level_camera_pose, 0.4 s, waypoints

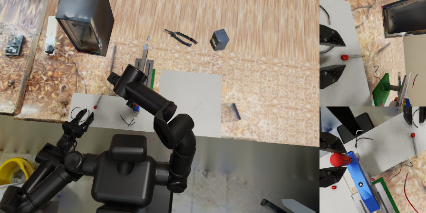R -123 1223 373, -2 100 1, 55 1 83, 30. L -409 1401 367, 38 39 84, 91 1 -41, 39. Camera 1445, 0 96 28, 100 0 0
R469806343498600501555501583030 L398850342538539584591501459039

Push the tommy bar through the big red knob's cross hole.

R469806343497600501556501583000 L403855352536539585592501461024
